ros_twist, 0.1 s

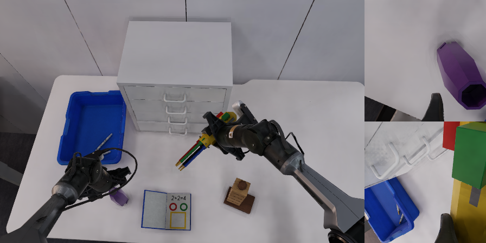R 340 -47 268, 37 45 -81, -54 -60 -58, 44. L 210 270 154, 3 -1 -100, 48 -87 2, 69. Camera 1 7 1014, 46 4 -89, 2 -100 -4

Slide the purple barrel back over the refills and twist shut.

right_twist: {linear: {x: 0.000, y: 0.000, z: 0.000}, angular: {x: 0.00, y: 0.00, z: 0.00}}
right_gripper: {position: 0.000}
left_twist: {linear: {x: 0.000, y: 0.000, z: 0.000}, angular: {x: 0.00, y: 0.00, z: 0.00}}
left_gripper: {position: 0.070}
